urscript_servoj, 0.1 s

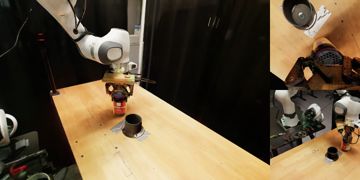R joints 30 29 -10 -111 8 141 -40, 579 228 88, 0 1 -100, -82 57 1, 71. Camera 307 -314 472, 50 73 -47, 84 -54 5
servoj([0.5318, 0.5117, -0.1677, -1.9390, 0.1340, 2.4570, -0.6916])
rq_move(51)

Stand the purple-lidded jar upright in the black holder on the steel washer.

servoj([0.5417, 0.4930, -0.1782, -1.9356, 0.1261, 2.4295, -0.6839])
rq_move(168)
